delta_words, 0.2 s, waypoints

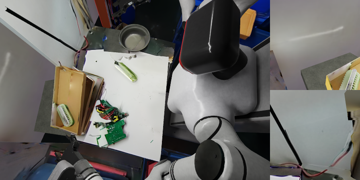R -100 530 587, -82 57 2, 2 -1 100, 64. L -269 536 -64, -72 58 39, 47 -2 88, 64. Camera 747, 0 96 28, 100 0 0

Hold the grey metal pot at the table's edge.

L right 5 away 10 close 24
